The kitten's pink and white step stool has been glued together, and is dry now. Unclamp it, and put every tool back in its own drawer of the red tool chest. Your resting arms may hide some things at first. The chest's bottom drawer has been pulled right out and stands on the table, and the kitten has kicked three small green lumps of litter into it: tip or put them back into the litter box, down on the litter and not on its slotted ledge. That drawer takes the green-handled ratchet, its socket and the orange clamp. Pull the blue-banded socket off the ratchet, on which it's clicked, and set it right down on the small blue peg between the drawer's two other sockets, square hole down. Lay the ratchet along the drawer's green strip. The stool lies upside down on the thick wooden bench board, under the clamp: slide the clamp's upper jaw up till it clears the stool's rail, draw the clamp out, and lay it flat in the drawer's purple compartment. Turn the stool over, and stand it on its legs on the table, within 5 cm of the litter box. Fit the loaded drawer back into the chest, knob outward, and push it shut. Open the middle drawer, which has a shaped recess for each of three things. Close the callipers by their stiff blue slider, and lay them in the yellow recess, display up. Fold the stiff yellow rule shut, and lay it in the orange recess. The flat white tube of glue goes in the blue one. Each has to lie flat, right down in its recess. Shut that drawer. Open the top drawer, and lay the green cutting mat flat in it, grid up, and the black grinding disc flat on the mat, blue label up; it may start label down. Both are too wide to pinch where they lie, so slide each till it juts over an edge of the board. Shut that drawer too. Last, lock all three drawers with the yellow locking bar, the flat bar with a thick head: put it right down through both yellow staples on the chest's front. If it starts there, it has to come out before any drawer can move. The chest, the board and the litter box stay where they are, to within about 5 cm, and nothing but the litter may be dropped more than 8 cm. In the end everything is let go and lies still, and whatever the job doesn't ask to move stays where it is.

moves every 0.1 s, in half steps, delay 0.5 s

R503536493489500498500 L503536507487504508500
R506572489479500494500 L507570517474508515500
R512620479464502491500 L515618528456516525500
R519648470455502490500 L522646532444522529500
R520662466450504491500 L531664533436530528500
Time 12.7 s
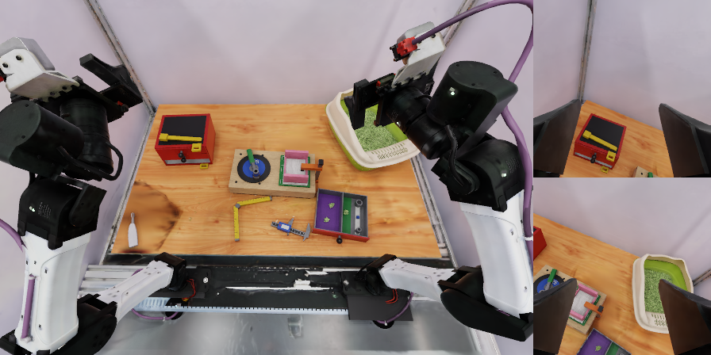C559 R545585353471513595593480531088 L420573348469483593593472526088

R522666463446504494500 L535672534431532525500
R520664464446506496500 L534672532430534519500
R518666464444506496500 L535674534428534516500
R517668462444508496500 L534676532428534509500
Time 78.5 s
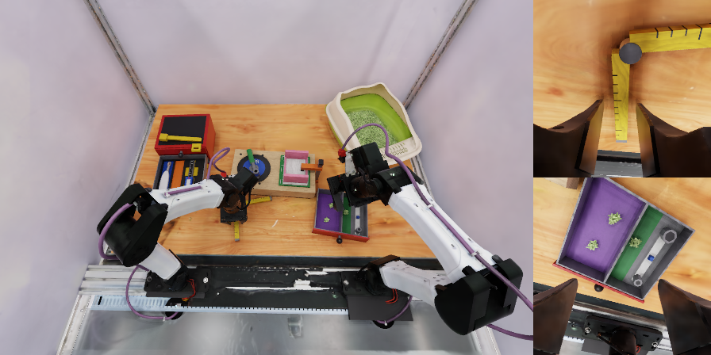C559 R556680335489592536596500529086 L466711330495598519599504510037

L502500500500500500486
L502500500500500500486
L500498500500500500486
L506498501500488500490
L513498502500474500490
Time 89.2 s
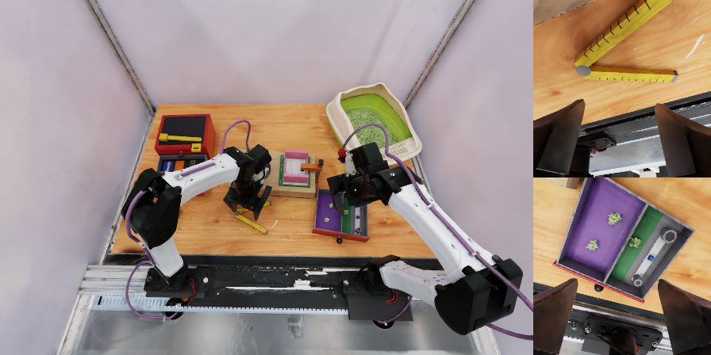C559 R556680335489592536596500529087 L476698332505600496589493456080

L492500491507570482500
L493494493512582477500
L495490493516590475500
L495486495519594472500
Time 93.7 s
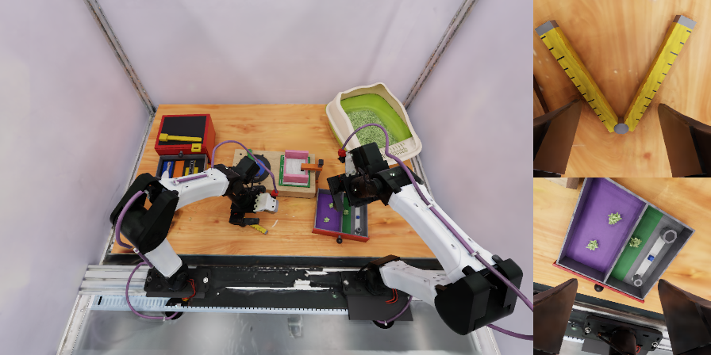C559 R556680335489592536596500529087 L475711336533594494484500401086

L500500500500500500460
L500498500500500500460
L500498498500500500470
L500498498500500500470
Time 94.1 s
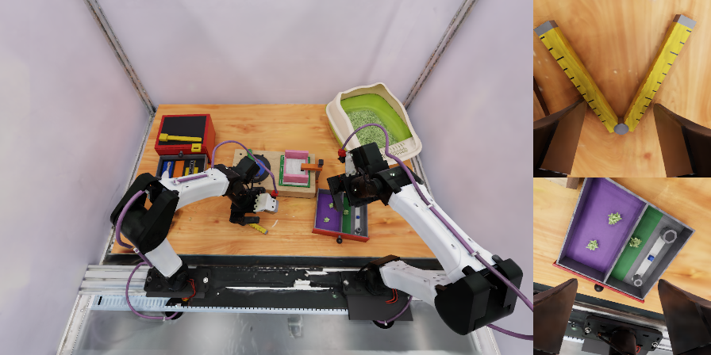C559 R556680335489592536596500529087 L475711336533594494483500401046

L500498498500500500470
L498500498
L500500498
L496470501500498500490
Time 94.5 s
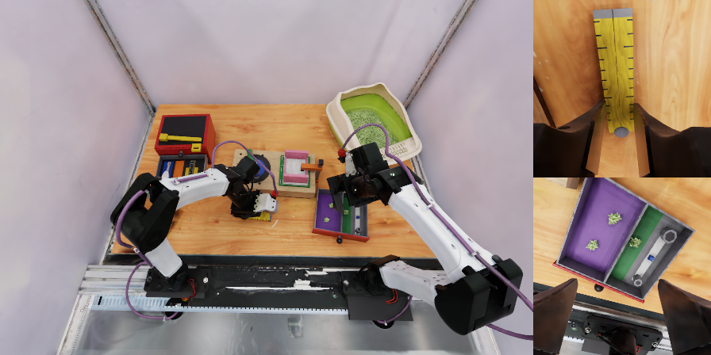C559 R556680335489592536596500529087 L475711336533594494483500401030

L494442501
L463420517502474502490
L436400540506450499490
L407398556510426498490
L384404566508410500490
L379414561507406503490
L381416559506406501490
L381422559508406500490
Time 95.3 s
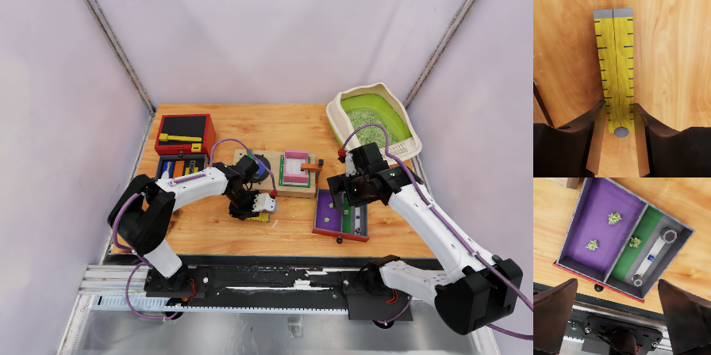C559 R556680335489592536596500529087 L472705335533594495488499401030

L379426561510404498490
L376434554510404498490
L373440548512404498490
L383446540514412497490
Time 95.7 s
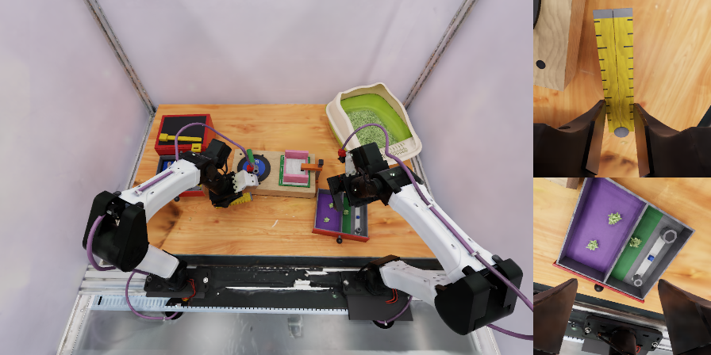C559 R556680335489592536596500529087 L454694343531594511531501405030

L393446536516420499490
L409448537516430499490
L417448544518436499490
L422454551518438501490
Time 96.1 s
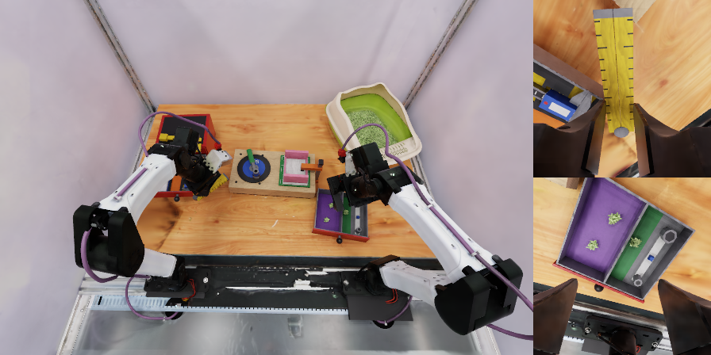C559 R556680335489592536596500529087 L436688350523594525570501428030

L423462555518440501490
L426480563518442501490
L427496569518444501490
L430504572519446503490
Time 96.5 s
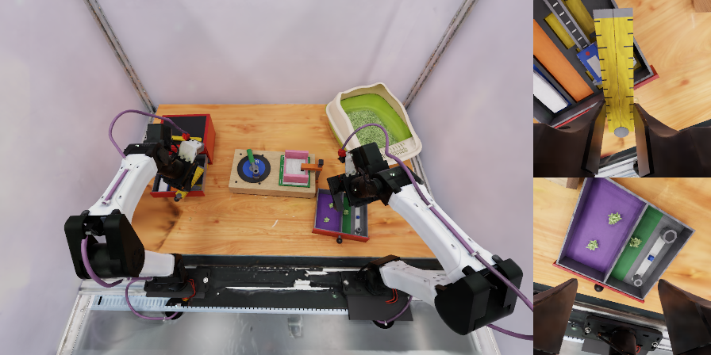C559 R556680335489592536596500529087 L423685352514594532590501457030

L430506574521446502490
L446496561519460505490
L458488548517470505490
L472480536515482505490
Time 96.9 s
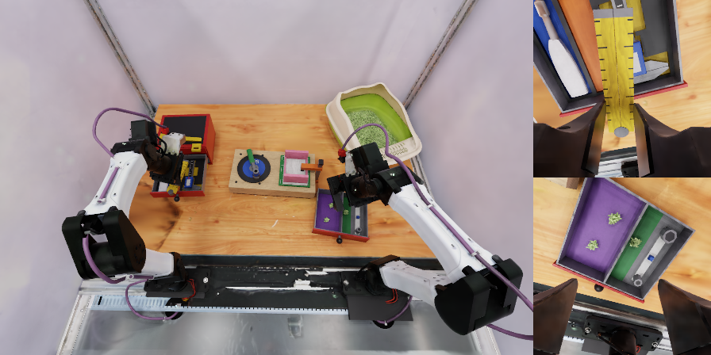C559 R556680335489592536596500529087 L415684356506593537598501481030

L477480529515486505490
L477480527513488506490
L478482524513490506490
L479482520511492504490
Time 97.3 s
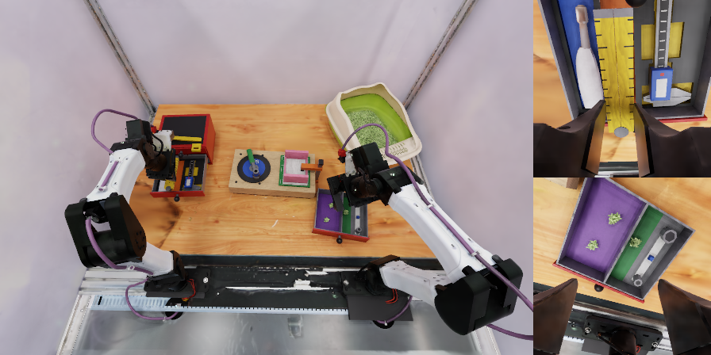C559 R556680335489592536596500529087 L409688362500592539600501498030

L485484515507494503490
L492486510505496503490
L498488509
L501492506
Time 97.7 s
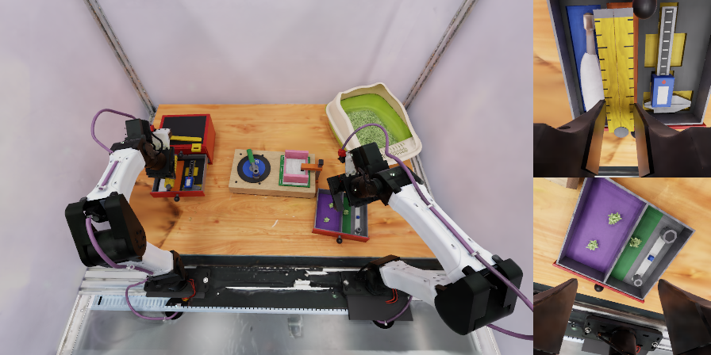C559 R556680335489592536596500529087 L408687364498591542600502501030

L502496502
L504498501
L504500499
hold
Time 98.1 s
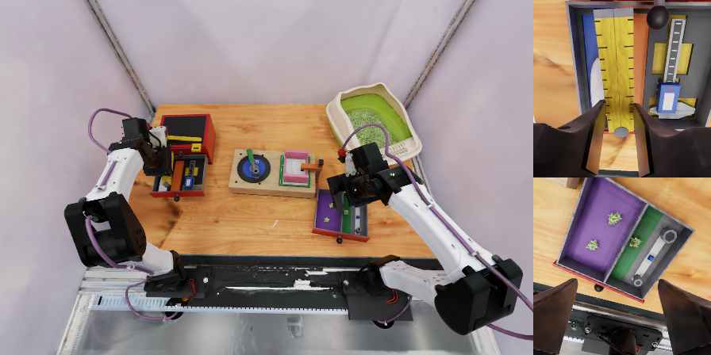C559 R556680335489592536596500529087 L406686365495589544600503504030

hold
L504516497496506499490
L506530497493510497490
L506532497493510497490
L509540496489512496490
L515544495489512496490
L519544494489512494490
L519538492491510494490
L523534492491510494490
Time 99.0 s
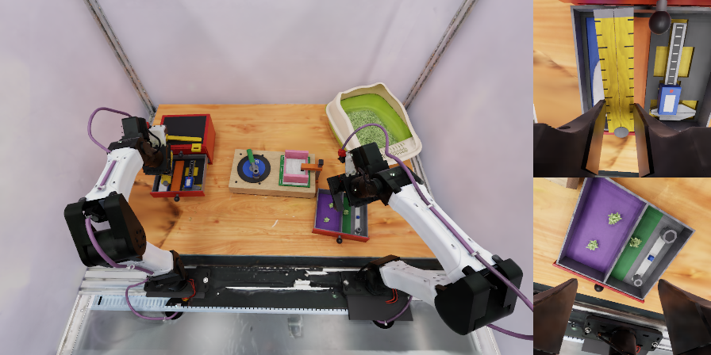C559 R556680335489592536596500529087 L406687366495590544600504504030

L527534491491508494490
L529538491489508494490
L529538491489508494490
L524536489489506494490
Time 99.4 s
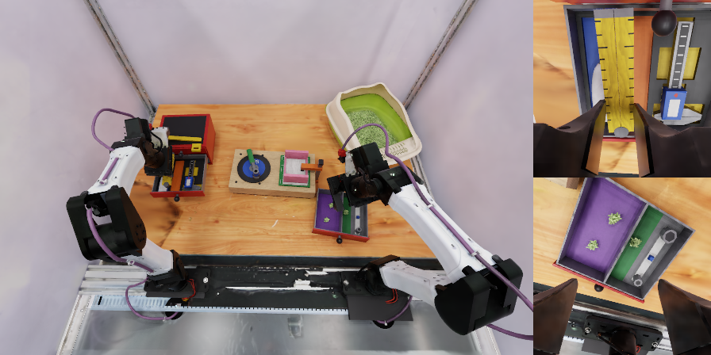C559 R556680335489592536596500529087 L406690366496591541600504502030

L520530488491504496490
L518526488493504495490
L516524489493504495490
L514522487493502495490
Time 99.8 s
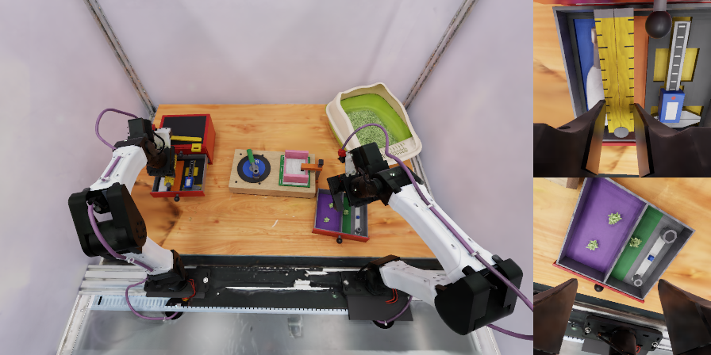C559 R556680335489592536596500529087 L407692367497592540600503500030

L514524487493502495490
L514522489493502495490
L514522487493502495490
L512520488495502495490
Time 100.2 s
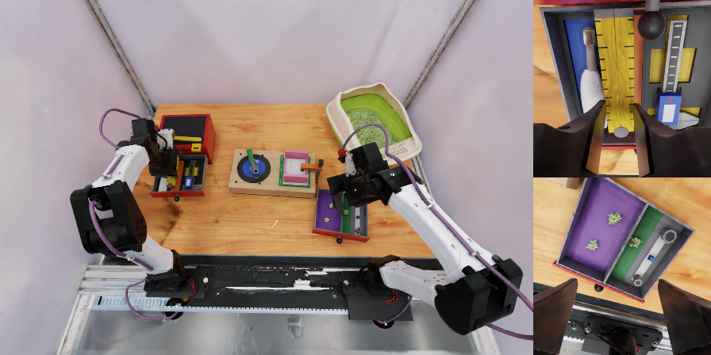C559 R556680335489592536596500529087 L408693367497592539600503499030

L508514490
L503504495
hold
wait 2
L498498500
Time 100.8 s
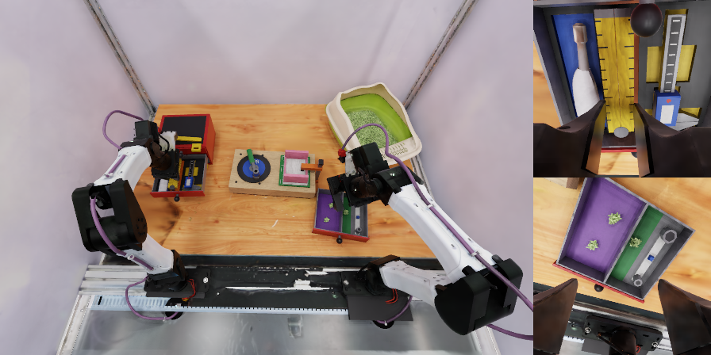C559 R556680335489592536596500529087 L410696365499593536600501499030

L496498501
hold
hold
hold
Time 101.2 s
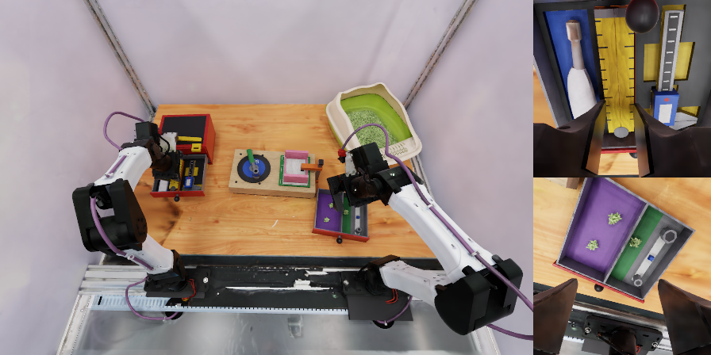C559 R556680335489592536596500529087 L410696365500593536600500498030

L500500502498500502490
L500504502
L498506502496500501490
L498510502
L498508502496500501514
L496502503498500500511
L497498505500500502510
L497498505
L499498504
L497498505
L497470505
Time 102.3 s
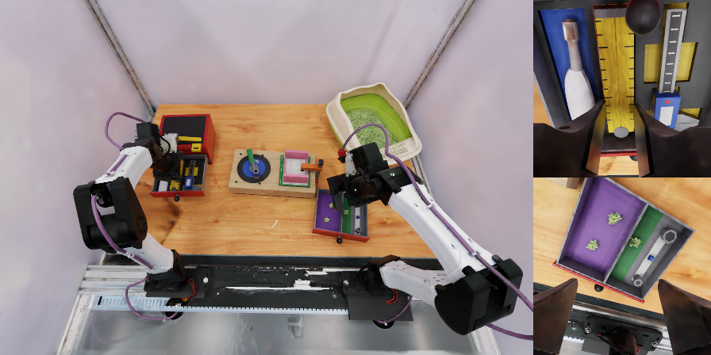C559 R556680335489592536596500529087 L410697365501594535600500498040

L497440505
L499428492504500501500
L503432473508498500500
L506456446512496500490
L508468435516496499490
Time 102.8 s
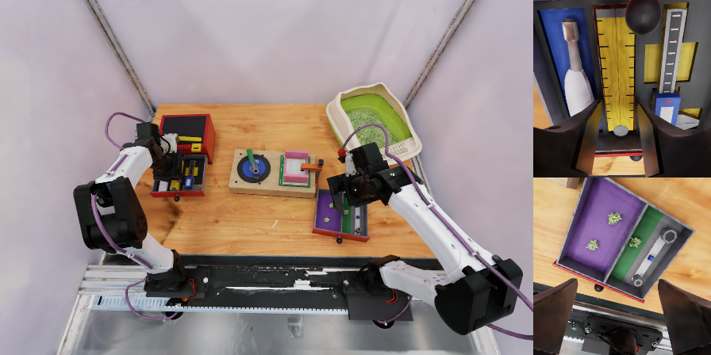C559 R556680335489592536596500529087 L410697365501594535600500498041

L508488435516496499483
L507496450516496497490
L506498454522494498490
L507496450526494497500
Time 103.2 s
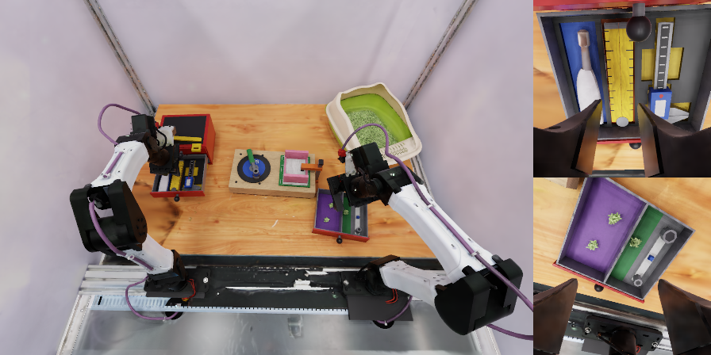C559 R556680335489592536596500529087 L410687366500591540600501498038

L507494448530494496489
L506488454530494496491
L505490460530496498492
L508496458528496497500
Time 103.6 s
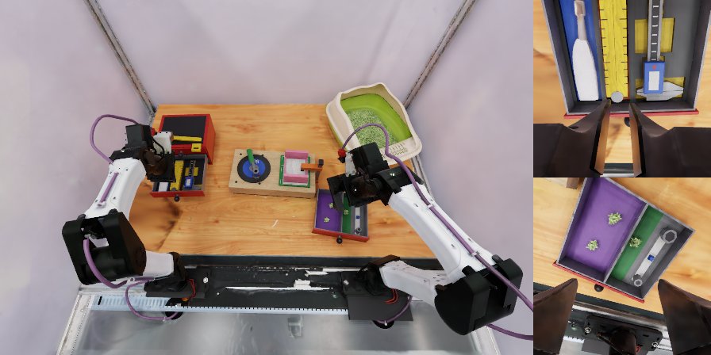C559 R556680335489592536596500529087 L412685357499588547600502499021

L510498445532496498500
L512496435536496497500
L510496453526498499500
L508500476516498497500
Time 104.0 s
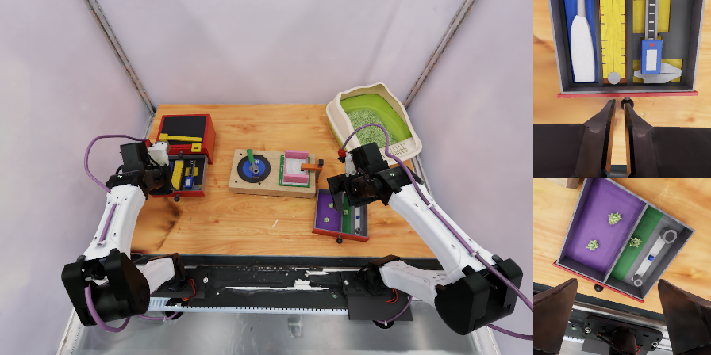C559 R556680335489592536596500529087 L413684349498581559600502501010

L505508495
L504520497495500495500
L504516497
L504516497
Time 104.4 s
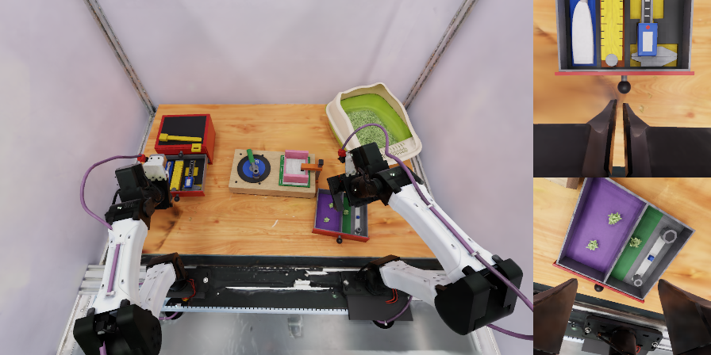C559 R556680335489592536596500529087 L414682340495568573600503504008

L502514498
L500510498
hold
L498496502
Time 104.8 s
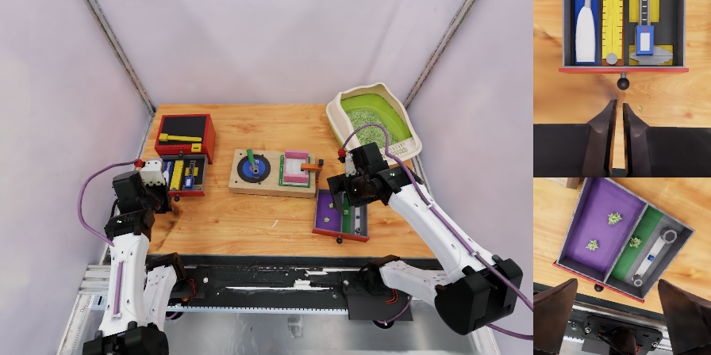C559 R556680335489592536596500529087 L415681340496567574600503503008

L498496502
hold
hold
hold
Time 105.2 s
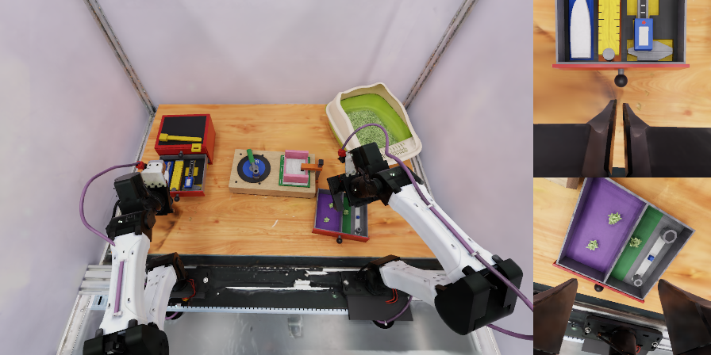C559 R556680335489592536596500529087 L415683339497568573600501503008

L500528498
L501560496
L501558496
L501554506
L499538525509500502500
L499534539511500502500
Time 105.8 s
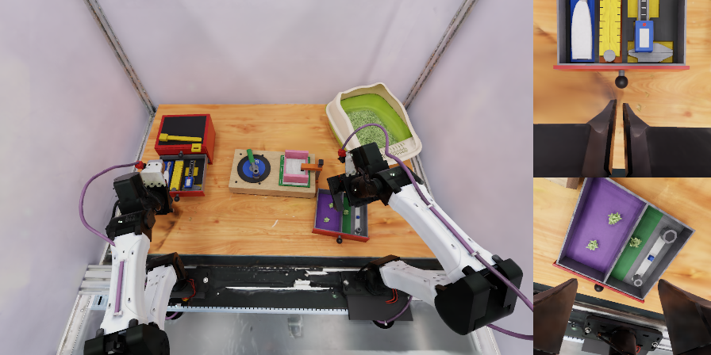C559 R556680335489592536596500529087 L415683339497568573600501504008

L498530545509500502500
L497508572513500504500
L497492594521500504500
L495484582521498506500
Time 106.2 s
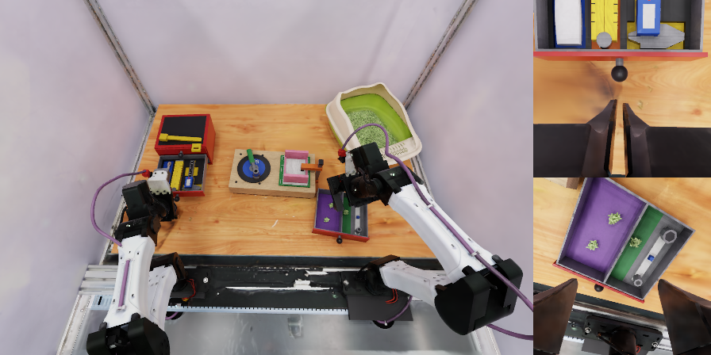C559 R556680335489592536596500529087 L415694338497569572600500504008

L493472593525498505500
L493460605532498506500
L495458603530498507500
L493452615534498506500
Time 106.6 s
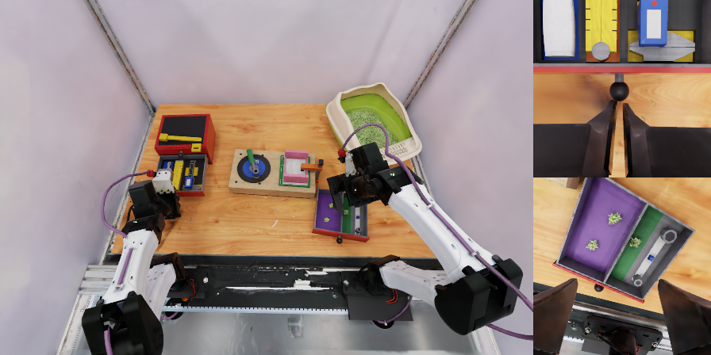C559 R556680335489592536596500529087 L416701344499570571600499503008

L493438627538498507500
L494436621538500507500
L494436619536498508500
L494436607536498508500
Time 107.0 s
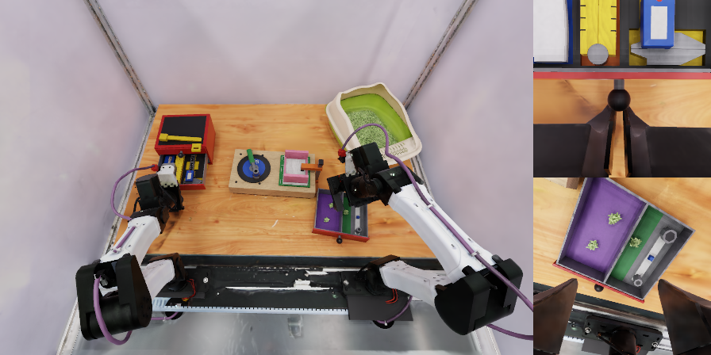C559 R556680335489592536596500529087 L415706352499569572600498504008

L495438603534498506500
L496440586532498506500
L496440578528498507500
L495440572526498507500
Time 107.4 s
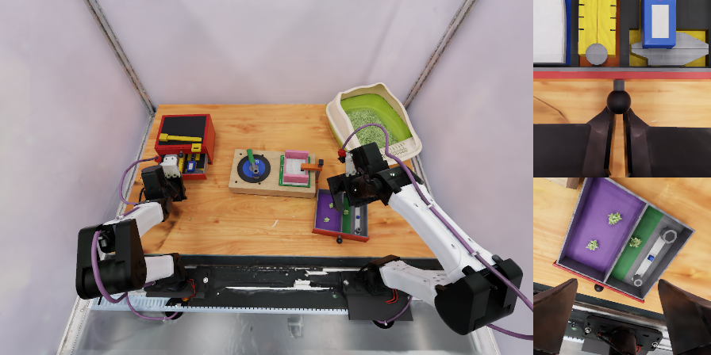C559 R556680335489592536596500529087 L415706364499564577600498503008

L497444572525498505500
L496444568525498505500
L498446564523498506500
L497446562521498506500
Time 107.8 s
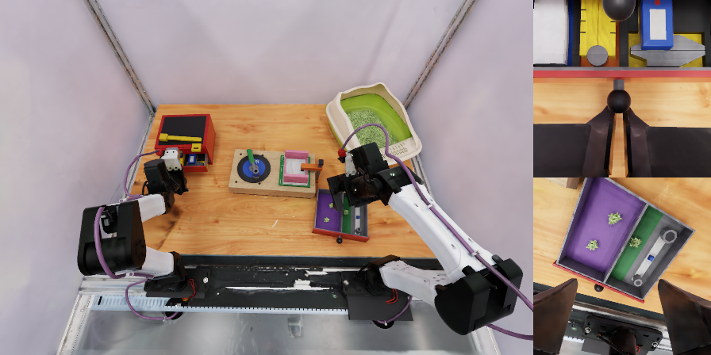C559 R556680335489592536596500529087 L415705371499560580600498503008

L497446562521498506500
L497446562521498506500
L498448555521498506500
L497448549521498506500
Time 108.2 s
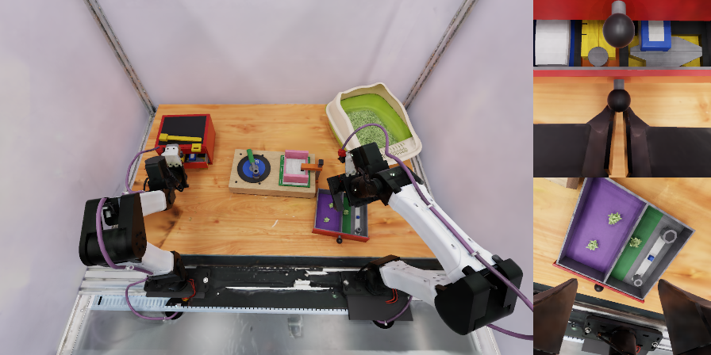C559 R556680335489592536596500529087 L415705375499557582600498503008

L498448545519496505500
L498450543519496505500
L498450541519496505500
L498452541517498505500
